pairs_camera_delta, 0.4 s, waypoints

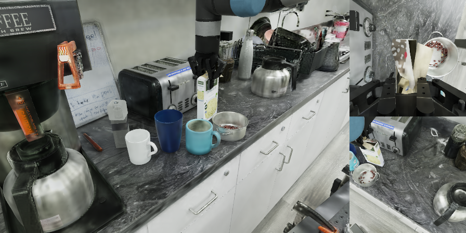R 104 -112 731, 3 87 49, 79 28 -55, 25. Camera 438, -3 -87 -49

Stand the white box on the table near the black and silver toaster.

position x=+61 y=-40 z=+65 rotation rx=+0.1 ry=+0.0 rz=+0.0 grip=+1
